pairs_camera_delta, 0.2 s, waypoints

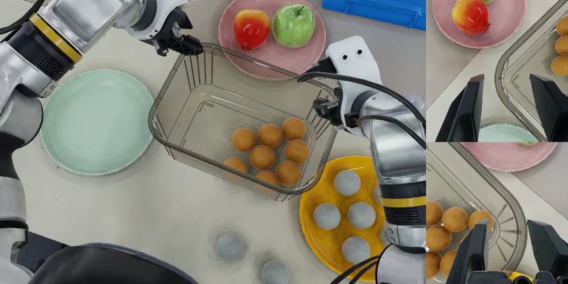R 168 -59 643, -21 -21 95, 93 -35 13, 33. L -25 -151 630, 55 9 83, 38 86 -34, 39. Camera 695, 0 -37 -93

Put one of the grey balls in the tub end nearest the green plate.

R: position x=-4 y=+1 z=-1 rotation rx=-0.1 ry=-0.8 rz=-0.3 grip=+5 | L: position x=+0 y=+1 z=+1 rotation rx=-0.4 ry=+0.0 rz=+0.1 grip=-1
